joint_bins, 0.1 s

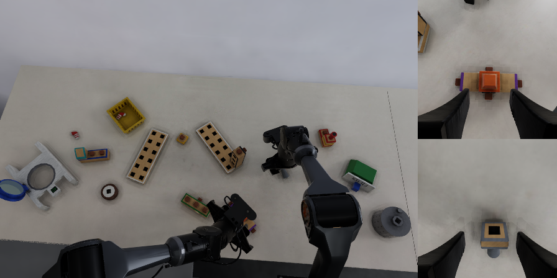R joints 9 121 -80 -1 57 -17, 377 -265 29, -8 -3 -100, 40 -91 0, 65. L joints -70 111 -68 32 26 -50, 193 -117 82, 36 -37 -85, -73 -68 -1, 49. Camera 71 -36 966, 39 2 -92, 6 -100 0

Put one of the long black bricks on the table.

121 117 136 125 122 143 172 128 128 128 128 128 128 127
